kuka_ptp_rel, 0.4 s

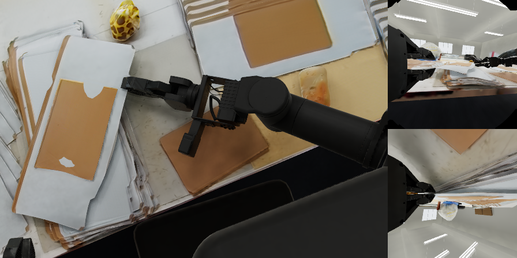R joints -23 -18 58 -70 67 -13 -8, 440 137 44, 49 83 -27, 14 23 96, 5. L joints 61 39 10 -87 -57 -19 55, 159 421 63, 97 -17 -15, -17 -8 -98, 28. Camera 158 56 857, 17 -5 -98, -26 -97 0

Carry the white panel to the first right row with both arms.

R: PTP_REL {A1 7.58, A2 0.23, A3 -1.11, A4 -5.67, A5 1.93, A6 9.15, A7 -5.33}
R: GRIP(0.0)
L: GRIP(27.9)
